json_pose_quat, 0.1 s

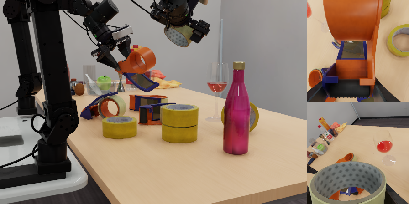R 394 -151 307, 53 76 -37, 60 -65 -46, 85. L 296 61 201, 46 -41 -78, -87 -38 -31, 60. Camera -103 -1048 288, 41 89 -18, 91 -42 0
{"right": {"position": [0.394, -0.151, 0.307], "rotation": [0.378, -0.808, -0.180, -0.415], "gripper": 0.085}, "left": {"position": [0.296, 0.061, 0.201], "rotation": [0.033, 0.764, -0.555, 0.327], "gripper": 0.060}}

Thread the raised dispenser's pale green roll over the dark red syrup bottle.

{"right": {"position": [0.398, -0.172, 0.313], "rotation": [0.345, -0.797, -0.174, -0.463], "gripper": 0.044}, "left": {"position": [0.296, 0.060, 0.201], "rotation": [0.034, 0.764, -0.555, 0.327], "gripper": 0.019}}
